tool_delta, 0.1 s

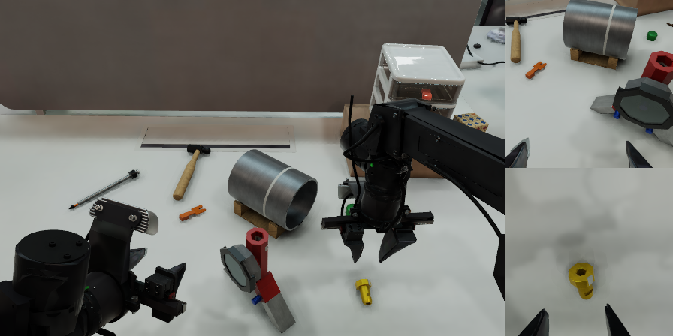R 187 531 422, 1 100 -10, 100 0 5, 39. L -123 439 339, 39 44 81, 91 -6 -41, 63. Camera 606, 0 63 77, 100 0 0

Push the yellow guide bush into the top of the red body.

R500500500500500500501 L503501499499502508501
